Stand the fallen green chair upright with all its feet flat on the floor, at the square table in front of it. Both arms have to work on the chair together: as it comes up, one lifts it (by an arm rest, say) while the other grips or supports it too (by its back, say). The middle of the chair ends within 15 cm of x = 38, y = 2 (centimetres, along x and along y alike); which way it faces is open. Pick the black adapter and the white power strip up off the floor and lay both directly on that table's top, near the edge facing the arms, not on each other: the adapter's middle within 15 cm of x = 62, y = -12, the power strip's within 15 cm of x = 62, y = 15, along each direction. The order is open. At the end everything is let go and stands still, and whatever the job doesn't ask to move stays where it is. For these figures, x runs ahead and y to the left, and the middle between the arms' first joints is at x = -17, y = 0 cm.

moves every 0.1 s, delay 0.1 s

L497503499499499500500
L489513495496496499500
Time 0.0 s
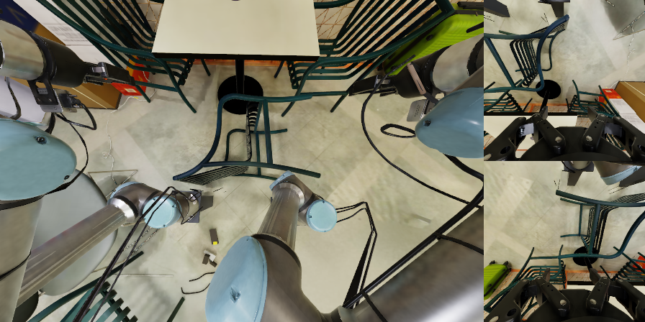C577 R591591324500589546400500500088 L412584327502586552400501502088

L477528489492492499500
L463546480486487497500
L449564468481481495500
L439579454476475492500
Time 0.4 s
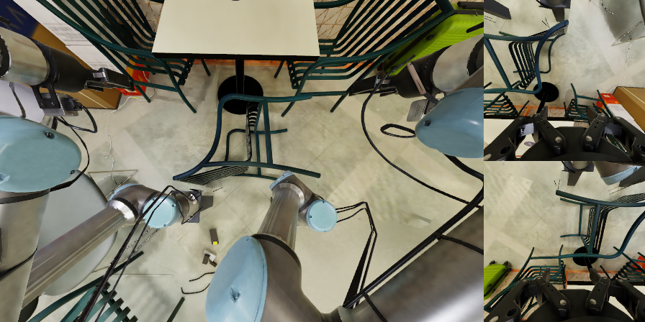C577 R591591324500589546400500500088 L406591324499589545400502495088

L432591438472470489500
L447572448477475490500
L448576435475472487500
L453579423474468484500
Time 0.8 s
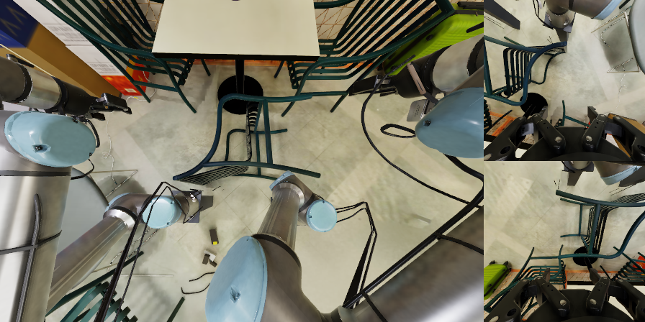C577 R591591324500589546400500500088 L391611311499597525404506472088

L456586406472462479500
L468568422478469482500
L477568414478466479500
L488565410479463476500
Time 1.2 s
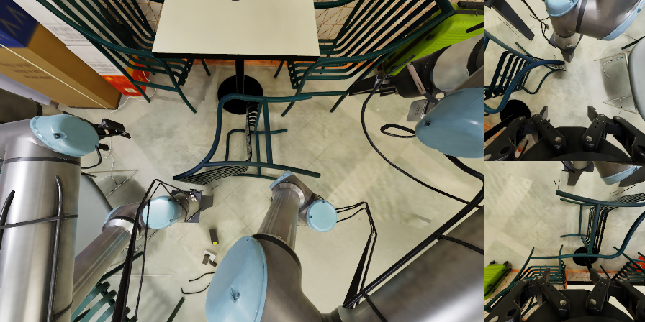C577 R591591324500589546400500500088 L381629292510599505417511445088

L497565403479459473500
L508561402480457470500
L518554408482457470500
L525545420485459471500
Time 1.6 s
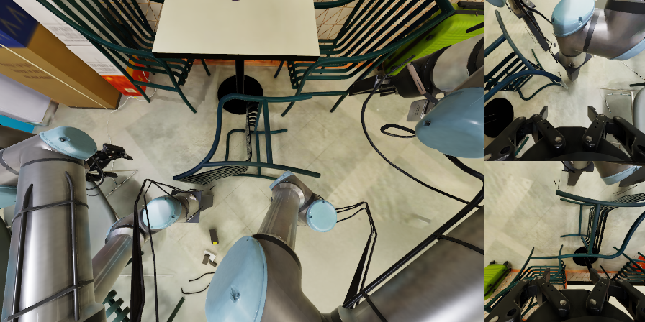C577 R591591324500589546400500500088 L380645269532595495443515419088

L528536434488463474500
L527526450491469478500
L522518465494477484500
L515511479497485489500
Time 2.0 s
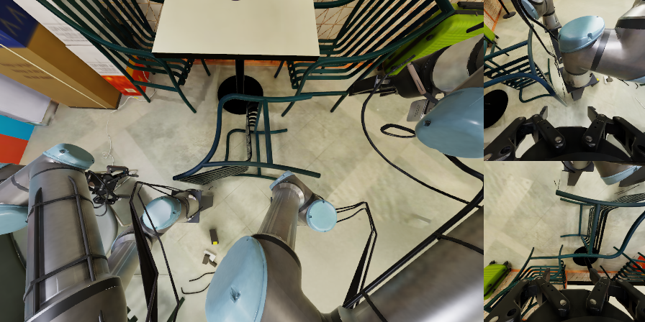C577 R591591324500589546400500500088 L386653253552586499473515405088

L509506488498492494500
L504503494499496497500
L502501497
hold
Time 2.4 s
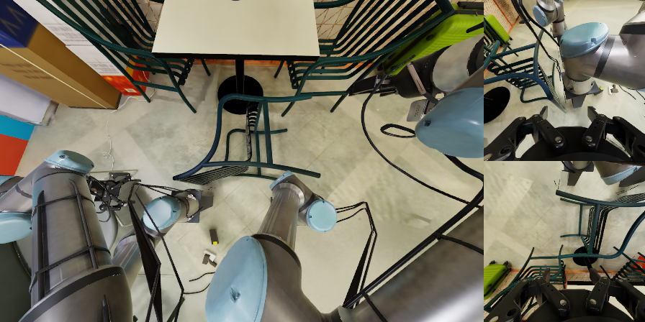C577 R591591324500589546400500500088 L388654251556583501480514403088

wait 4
L498502499499498499500
L492508493497494498500
L484516483493488496500
L475527469488481493500
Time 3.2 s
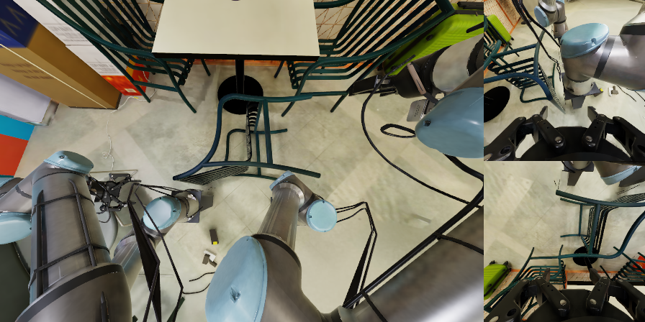C577 R591591324500589546400500500088 L388655249557582501484513402088

L469538453483474490500
L468549437479468486500
L474559421477463482500
L485568407477460478500
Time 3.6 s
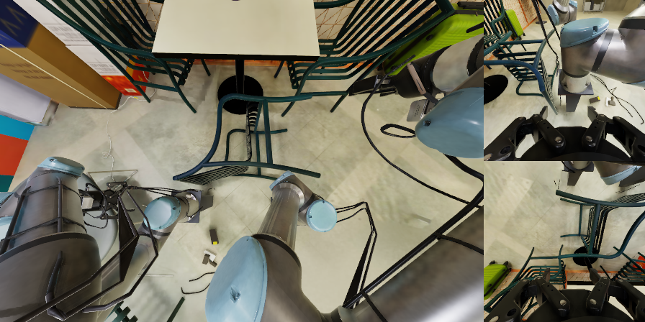C577 R591591324500589546400500500088 L380665238564577503507499400088

L501575398478458474500
L507559420484468479500
L523561419486468478500
L538562423488469477500
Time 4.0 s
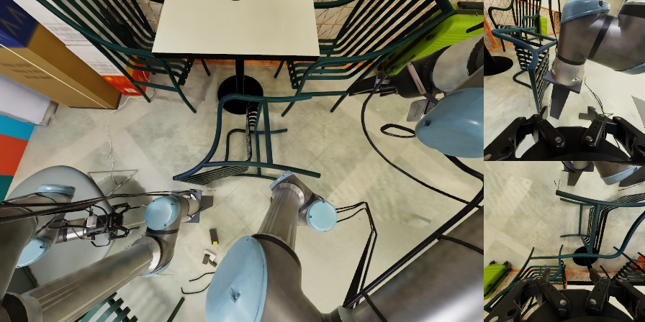C577 R591591324500589546400500500088 L380681216575564514535478409088

L552566424489468475500
L563566430491469475500
L568560442494471476500
L563551456496476480500
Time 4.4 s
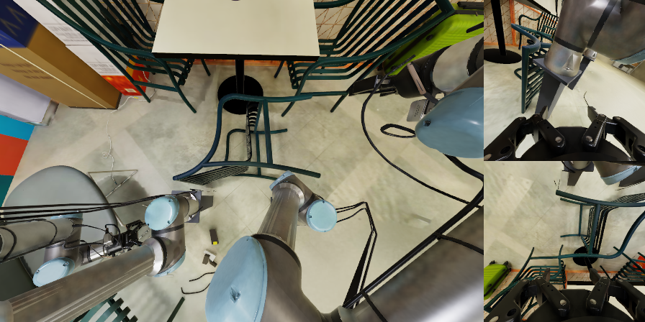C577 R591591324500589546400500500088 L392696198581550529551461423088

L551538470498482485500
L534525482499489490500
L520514490499494495500
L510507495500497498500
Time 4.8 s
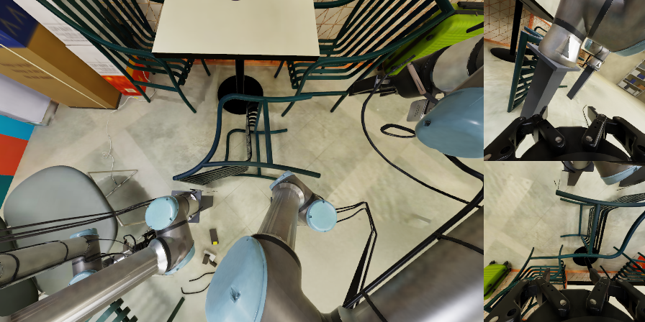C577 R591591324500589546400500500088 L404705191582540540556454432088

L504504497
L501502498
hold
hold
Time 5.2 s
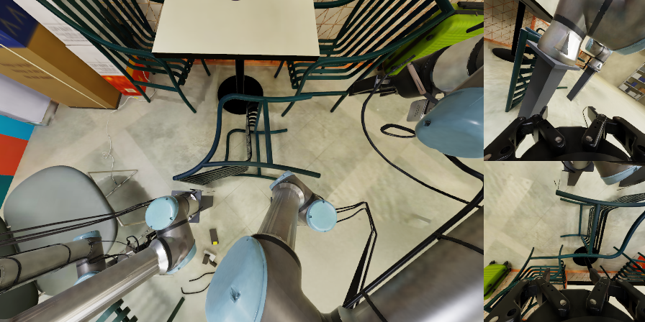C577 R591591324500589546400500500088 L405706191582540541557453432088

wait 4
L499502499499499500500
L497510495497496502500
L493523488494492504500
L489539479491487507500
L485554469488481510500
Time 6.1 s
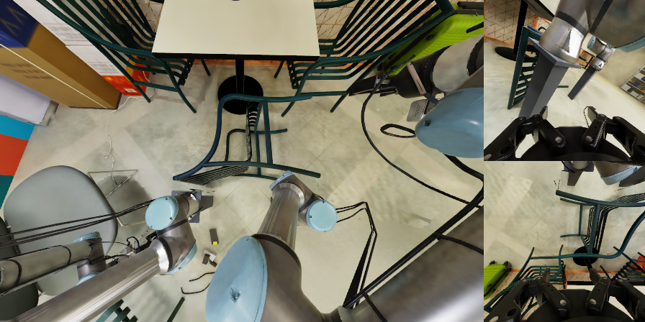C577 R591591324500589546400500500088 L404709189579543543561453436088

L484569457484476512500
L484582445480471514500
L487592432477466516500
L494599420473462516500
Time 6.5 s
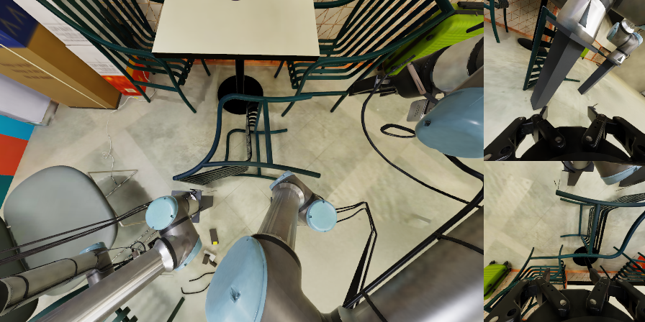C577 R591591324500589546400500500088 L399726178564558551577453457088

L503604409471458516500
L506580428477467512500
L516580422476465511500
L527580418474462511500
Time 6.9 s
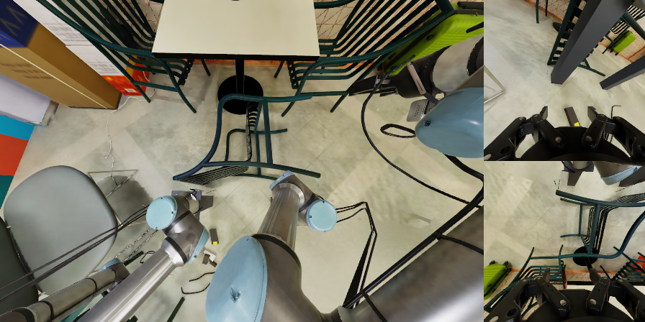C577 R591591324500589546400500500088 L399749158539576552590458493088

L541585409471458511500
L536567427477466508500
L548567426476464507500
L559565428475463506500
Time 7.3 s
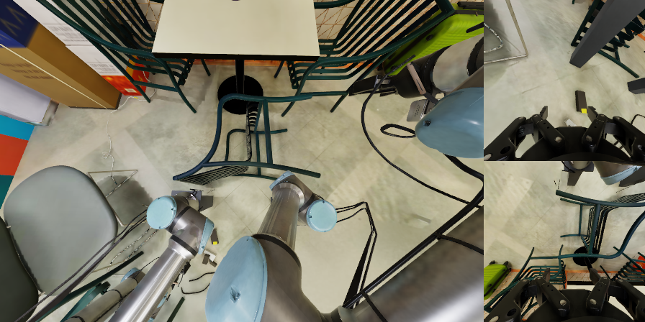C577 R591591324500589546400500500088 L407768139517589543590468530088

L571566427474461506500
L581564430473459506500
L586558438473461505500
L585551449476464504500
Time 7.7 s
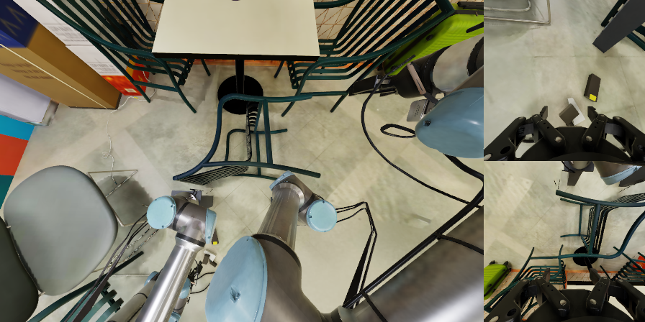C577 R591591324500589546400500500088 L424783121501597526576483563088

L578542461479468503500
L566532472483474502500
L549522482488481501500
L532514490492488500500
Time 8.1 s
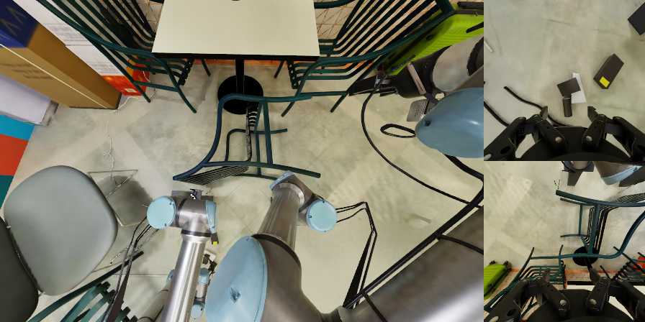C577 R591591324500589546400500500088 L442793112495600508558496581088

L518508495495493500500
L510504498498496500500
L505502500
L502501500
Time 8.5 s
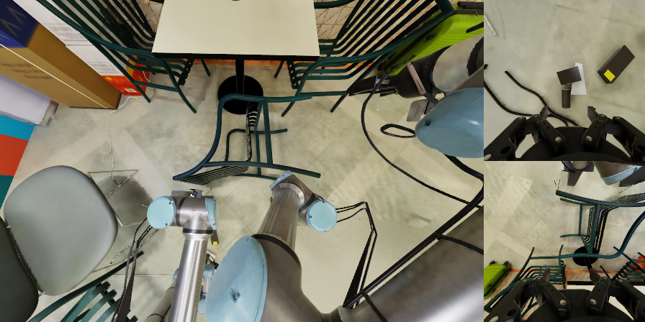C577 R591591324500589546400500500088 L446795110494600504553500585088

hold
hold
hold
hold
L500506500500500500464
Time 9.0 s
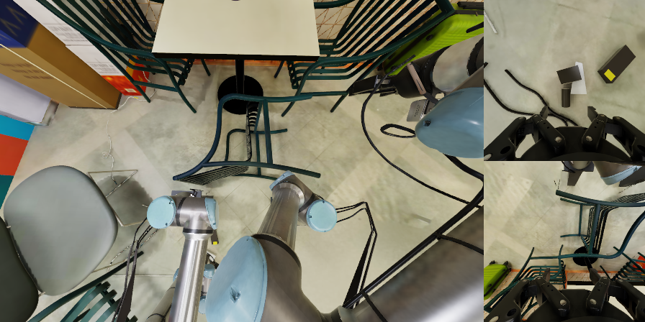C577 R591591324500589546400500500088 L447795110494600504553500585088

L499512499500500500464
L499517498500500500464
L499520498
L499521498500500500477
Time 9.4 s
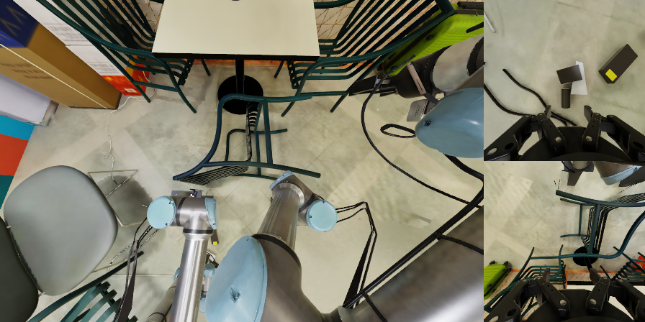C577 R591591324500589546400500500088 L446798110494600504552499585061

L499517498500500500491
L498516498
L498515499
L498514499
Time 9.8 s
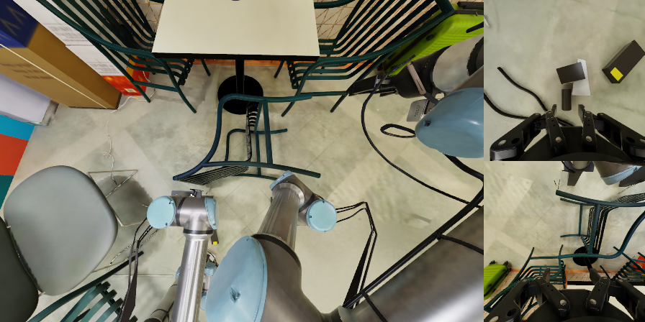C577 R591591324500589546400500500088 L446802110494600504552499585052

L498514499
L498512499
L498512499
L498511499
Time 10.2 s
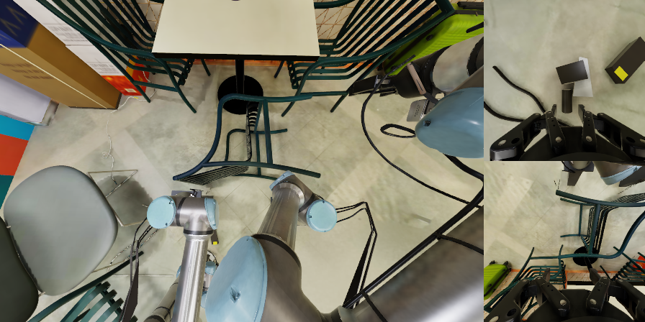C577 R591591324500589546400500500088 L446805110494600504552499585052

L498510500
L498509500
L499508500
L499508500
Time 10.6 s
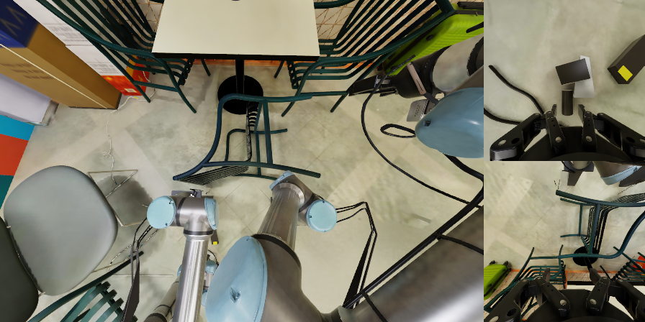C577 R591591324500589546400500500088 L446808110494600504552499585052

L499507499
L499506499
L499506499
L499504499
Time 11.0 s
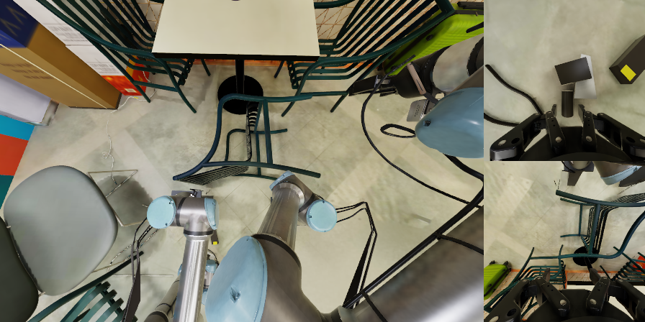C577 R591591324500589546400500500088 L446810110494600504552499585052

L499504499
L498504499
L498504500
L498504500
